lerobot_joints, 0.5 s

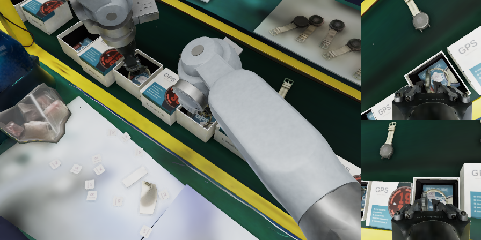R joints -1 80 -63 69 136 -20 54, 566 92 28, 29 23 -93, 1 -97 -24, 25. L joints -39 -72 140 -78 -126 23 -2, 574 295 28, 24 12 -96, -56 -80 -24, 24. Camera 216 -123 646, 41 31 -86, 60 -80 0
{"right_j1.pos": -0.7, "right_j2.pos": 80.4, "right_j3.pos": -62.6, "right_j4.pos": 69.2, "right_j5.pos": 135.9, "right_j6.pos": -20.1, "right_j7.pos": 54.0, "right_grip.pos": 24, "left_j1.pos": -38.8, "left_j2.pos": -72.0, "left_j3.pos": 139.6, "left_j4.pos": -78.1, "left_j5.pos": -126.3, "left_j6.pos": 22.9, "left_j7.pos": -1.5, "left_grip.pos": 24}

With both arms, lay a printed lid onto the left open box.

{"right_j1.pos": 1.1, "right_j2.pos": 73.5, "right_j3.pos": -59.0, "right_j4.pos": 84.3, "right_j5.pos": 138.7, "right_j6.pos": -13.6, "right_j7.pos": 58.2, "right_grip.pos": 14, "left_j1.pos": -45.7, "left_j2.pos": -71.8, "left_j3.pos": 138.3, "left_j4.pos": -82.0, "left_j5.pos": -131.5, "left_j6.pos": 26.7, "left_j7.pos": -3.0, "left_grip.pos": 34}
